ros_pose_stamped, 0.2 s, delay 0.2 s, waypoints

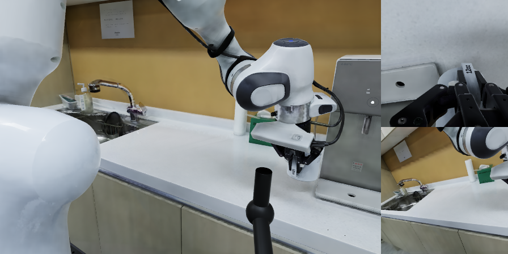R 569 -242 99, 34 -7 -94, 19 98 0, 14. Camera -111 -353 410, 79 53 -30, 56 -83 0
pose: {position: {x: 0.5687, y: -0.2422, z: 0.0993}, orientation: {x: 0.096, y: 0.980, z: -0.019, w: 0.175}}
gripper: {position: 0.0137}

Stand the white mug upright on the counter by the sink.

pose: {position: {x: 0.5479, y: -0.0931, z: 0.1049}, orientation: {x: -0.036, y: 0.982, z: 0.008, w: 0.186}}
gripper: {position: 0.0002}
